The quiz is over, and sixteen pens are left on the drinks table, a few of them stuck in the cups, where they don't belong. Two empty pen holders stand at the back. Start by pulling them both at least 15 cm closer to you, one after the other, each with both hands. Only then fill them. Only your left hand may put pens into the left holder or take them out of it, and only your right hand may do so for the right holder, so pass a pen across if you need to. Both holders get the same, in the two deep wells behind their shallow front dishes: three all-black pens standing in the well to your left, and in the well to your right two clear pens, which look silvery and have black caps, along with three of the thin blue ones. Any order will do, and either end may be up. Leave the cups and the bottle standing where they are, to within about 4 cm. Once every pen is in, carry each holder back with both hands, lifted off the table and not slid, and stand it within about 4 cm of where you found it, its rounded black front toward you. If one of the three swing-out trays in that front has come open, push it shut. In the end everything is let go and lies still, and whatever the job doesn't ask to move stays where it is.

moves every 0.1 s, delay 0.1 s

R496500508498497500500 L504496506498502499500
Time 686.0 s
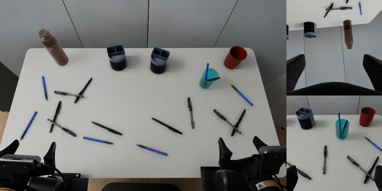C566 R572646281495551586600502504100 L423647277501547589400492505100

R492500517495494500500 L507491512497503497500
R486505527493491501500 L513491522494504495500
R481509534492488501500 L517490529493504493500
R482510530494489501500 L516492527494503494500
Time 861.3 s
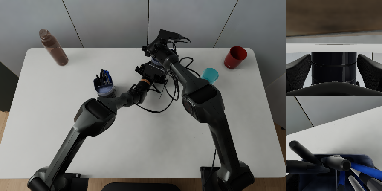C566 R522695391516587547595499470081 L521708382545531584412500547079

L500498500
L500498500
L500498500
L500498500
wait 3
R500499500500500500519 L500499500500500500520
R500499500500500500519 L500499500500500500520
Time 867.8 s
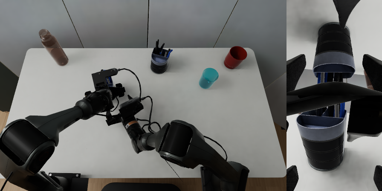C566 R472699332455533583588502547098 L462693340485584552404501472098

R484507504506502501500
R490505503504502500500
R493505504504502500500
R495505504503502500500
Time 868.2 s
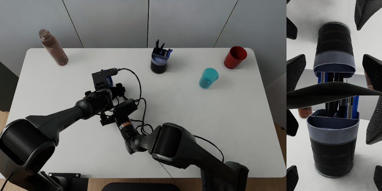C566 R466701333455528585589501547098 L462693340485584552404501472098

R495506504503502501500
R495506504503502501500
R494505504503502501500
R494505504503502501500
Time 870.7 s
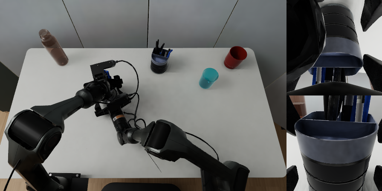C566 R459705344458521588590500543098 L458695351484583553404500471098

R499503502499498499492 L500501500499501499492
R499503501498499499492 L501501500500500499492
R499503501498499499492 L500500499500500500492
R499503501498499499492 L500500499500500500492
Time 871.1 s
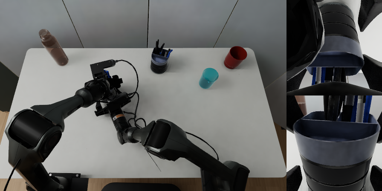C566 R459705345458521588590500543088 L458695351485584552404500472087

R499501501499499499492 L500500499500500500492
R499500501500499500492 L500500499500500500492
R499499500500499500492 L500500499500500500492
R500499500500500500492 L500500499500500500495
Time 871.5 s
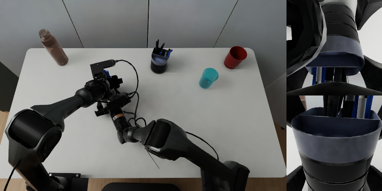C566 R459706345457523588590500544079 L458695351485584553404500472081

R500499500500500500495 L500500499500500500495
R500499500500500500495 L500500499500500500506
R500499500500500500506
hold
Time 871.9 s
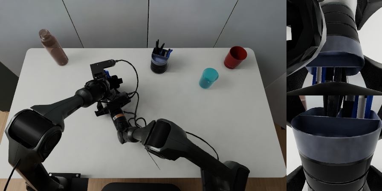C566 R459706345457523588590500544079 L458695351485584553404500472081

R500496500 L500497500
R500492500 L500494500
R500486501 L500487500
R501480502 L500481501
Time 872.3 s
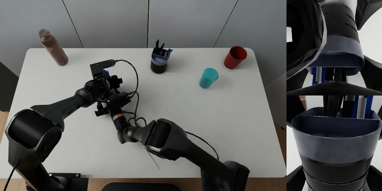C566 R459706345457523587590499544079 L458695351485584552404501471081

R503476512 L503476512
R506474522502502501500 L506474522501502500500
R510480534502503501500 L510479534501503500500
R511488541502503501500 L511488540501503500500
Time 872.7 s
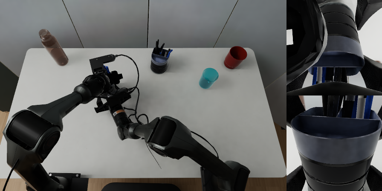C566 R460701349457524587590500544079 L459689355485584552404500472081

R508493531 L508494530
R507495531 L508495531500502500500
R507495535501502501500 L509496534
R506495531 L507496531500503501500
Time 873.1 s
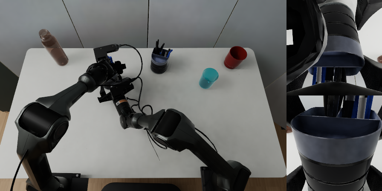C566 R463699360459524588591499542079 L462688366486584553404501474081

R507494533502502501500 L508495532
R508494537502502501500 L509495536
R507494531502502501500 L508495531500502501500
R507493533502502501500 L508494532500503500500
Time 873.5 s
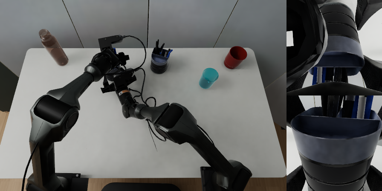C566 R466700371461524589591499540079 L466688377487584553403500476081

R507493534 L508494533
R505494529 L506495528
R505495526502502501500 L506496525
R504496523502502501500 L505498522500502500500
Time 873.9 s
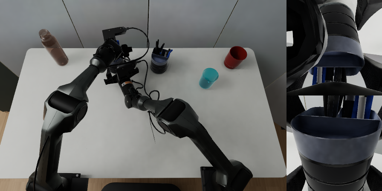C566 R468700381462524589592499539079 L468689387488584553403501477081

R504497522 L505498521
R502496514 L504497514
R501499509 L502500508
R499501506 L501503505
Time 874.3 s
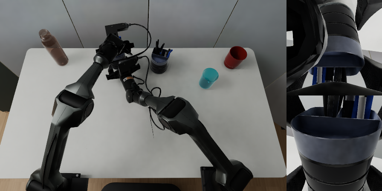C566 R470702387463525590592500538079 L470690393488584553402500478081

R499502506 L501504505
R500502506 L502504505
R501498505503501501500 L502500504501502500500
R501498505503501501500 L502499503
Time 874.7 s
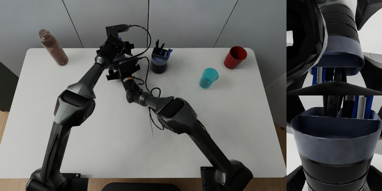C566 R470705387463525589592500538079 L470693394488585552402500478081

R500498504503501501500 L502500503
R501500504503501501500 L502502503
R501499504503501501500 L502500503
R501496504503501501500 L502498502
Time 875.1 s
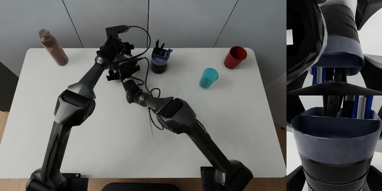C566 R469706388463525589592500538079 L469695394488585552403500478081

R501496503502502501500 L502498502
R501496502 L502498502
R501496502 L501498501
R501496502 L501498501
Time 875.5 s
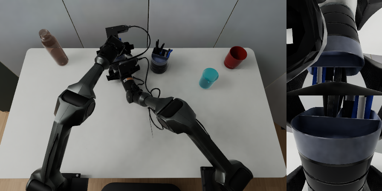C566 R469706388463524590592500538079 L469695394488584552402500478081

R501496502 L501498501
R501497501 L501498501
R501497501
R500497500
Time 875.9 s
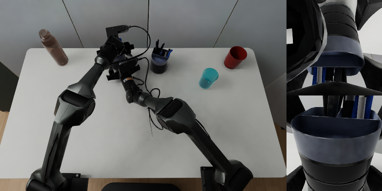C566 R470706388464524590593500538079 L470695395489584553402500479081

R500497500
R500497501
R500497501
R500498500
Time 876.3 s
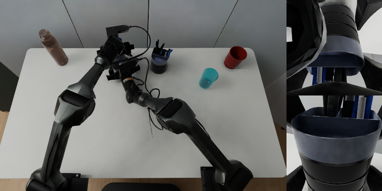C566 R470706388464523590593500537079 L470695395489584553402500479081

hold
hold
hold
hold
R500499500500499500521 L500500500500499500518
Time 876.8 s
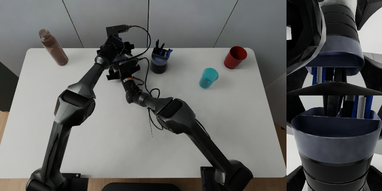C566 R470706389464523590593500537079 L470694395489584553402500480081

R500499500500499500521 L500500500500499500518
R500500500500499500512 L499501500500499500511
R500504499 L499503499
R500506499 L500503499
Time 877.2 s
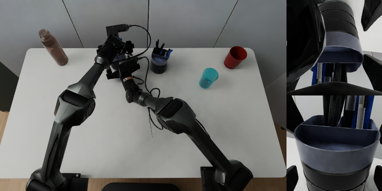C566 R470704389464521591593499537099 L470693395489584554402500480098

R500506499 L500503499
R501506499 L500503499
R501504493 L501501493
R502502487 L503499488
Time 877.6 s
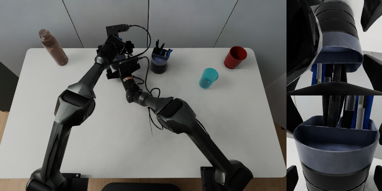C566 R470704389464521591593499537099 L469694395488584553402499480098

R503497480 L506493482
R503490477 L510484480503501498500
R503484475501500501500 L510480481503501497500
R503481475500500501500 L508479483503501498500
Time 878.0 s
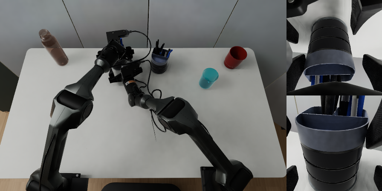C566 R473705383465524590593499537099 L470695387487585550402497479098

R512477476497500501500 L503479481501501498500
R520474477494500502500 L498479477500502499500
R518479483494500502500 L498482482
R520481485492500502500 L496482481500503499500
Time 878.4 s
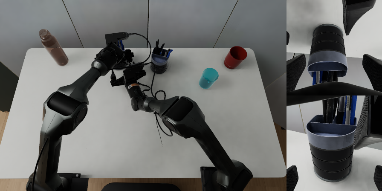C566 R477697376464528589593501537099 L469690380487586549402497480098

R525483484490499501500 L495482478499504499500
R531483483488499500500 L493481474498505500500
R533483482487499500500 L491479473498506499500
R533483481487498499500 L490480472498506499500
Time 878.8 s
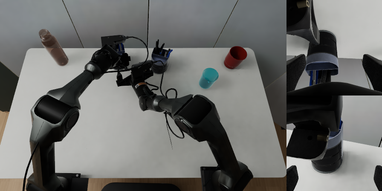C566 R486690370464536586593507537099 L466686372488587547401495484098

R533485479487498499500 L489480472499506499500
R533486478487497498500 L488481472499506498500
R532486477487497498500 L487481472499506498500
R532486476488497498500 L488481472499507498500
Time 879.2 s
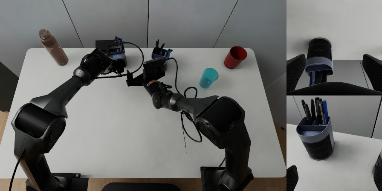C566 R497683364462548579592512537099 L462681362491589545401494491098

R532486475488497497500 L488481471500507498500
R532487474489497497500 L489481471501507498500
R531487474490497496500 L489481471501506497500
R532487474491498496500 L489482471502506497500
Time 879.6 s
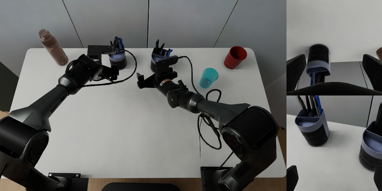C566 R508677356461557572592514538099 L457675351494590544400494499098

R532487474491498496500 L489482471502506497500
R532488474492498495500 L489483471502507497500
R532488474492498495500 L489483471503506497500
R532488474493499494500 L489483471504506496500
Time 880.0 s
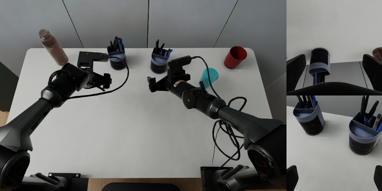C566 R519671348462564567592515537099 L453670341499590544400496506098

R533487474494499494500 L490483472504506496500
R534487475494501494500 L490484473505506497500
R535488475495502494500 L490485474506505497500
R532490477495502495500 L490486477505504497500
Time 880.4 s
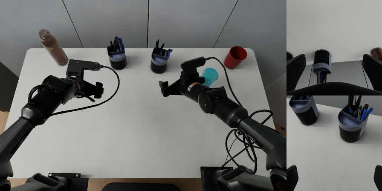C566 R530665341466570563592512537099 L449666330504588547401498512098

R528492480496502495500 L491487480505503497500
R523494483497502495500 L493489484505503497500
R519495486498502496500 L494491486505502497500
R516496488498502497500 L496492489504501498500
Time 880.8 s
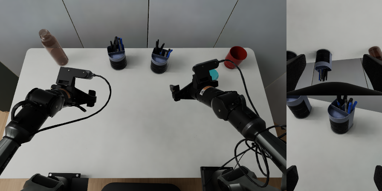C566 R539660335471573562593508535099 L445663323507586550401499516098

R511499492498502498500 L498493494503501498500
R509500493 L498493496503501498500
R508500494 L498494495503501498500
R508500493498501499500 L498495494503500498500
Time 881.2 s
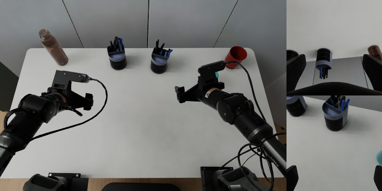C566 R543659333474573563594506532099 L444661321508585552401499517098

R507500493499501498500 L498495495503500498500
R506500493 L498495496503500498500
R507500494498502499500 L497494496503500498500
R505501495 L499495497503500498500
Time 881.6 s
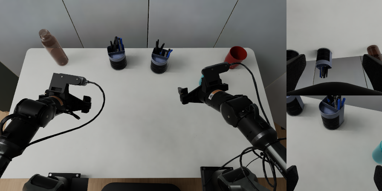C566 R546658331475573563595505531099 L442660318509584553402500517098

R503502497 L500496499502500498500
R501501498 L501497500
R500502499 L501496501
L501496501
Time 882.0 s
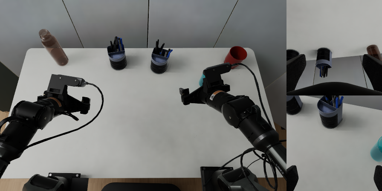C566 R547658330476574563595505530099 L442660318509584553402500518098

L501496501
L501497501
L501498501
L501498501
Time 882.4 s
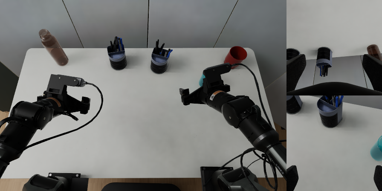C566 R547658330477575562595505530099 L442660318510584554402501517098

L500499501
hold
hold
hold
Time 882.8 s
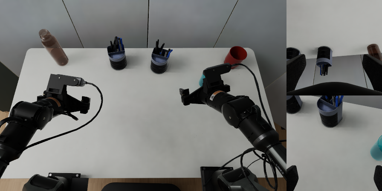C566 R547658330477575562595505530099 L442659318511583555402501517098

hold
hold
hold
hold
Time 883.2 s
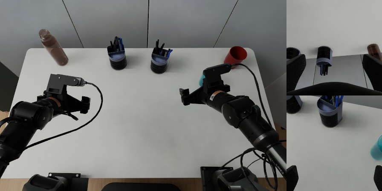C566 R547658330477575562595505530099 L442659318511583555402501517098

hold
hold
hold
hold
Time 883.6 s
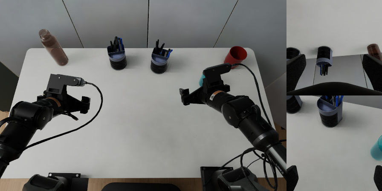C566 R547658330477575562595505530099 L442659318511583555402501517098

done
